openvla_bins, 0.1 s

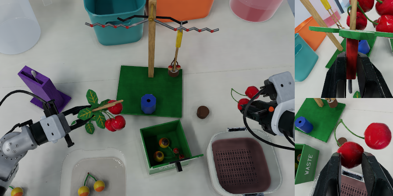R 223 19 582, -41 -25 88, 91 -23 35, 23. L -129 29 596, 85 -39 35, 39 92 8, 12. Camera 682, 0 -45 -89

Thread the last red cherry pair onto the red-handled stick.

113 127 117 132 121 116 59 128 128 128 128 128 128 0
